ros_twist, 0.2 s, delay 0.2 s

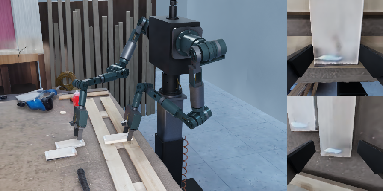R 588 -20 47, 22 18 -96, 9 -98 -16, 80. L 329 73 54, 28 0 -96, -2 -100 0, 75. Base. Head 0 55. Camera 747 1636 878, -29 -89 -34, -95 31 0

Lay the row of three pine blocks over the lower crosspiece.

right_twist: {linear: {x: 0.003, y: -0.008, z: -0.002}, angular: {x: 0.00, y: 0.00, z: -0.02}}
right_gripper: {position: 0.080}
left_twist: {linear: {x: 0.000, y: 0.000, z: 0.000}, angular: {x: 0.00, y: 0.00, z: 0.00}}
left_gripper: {position: 0.063}
cmd_vel: {linear: {x: 0.000, y: 0.000}, angular: {z: 0.00}}
head: {pan: 0.00, tilt: 0.00}
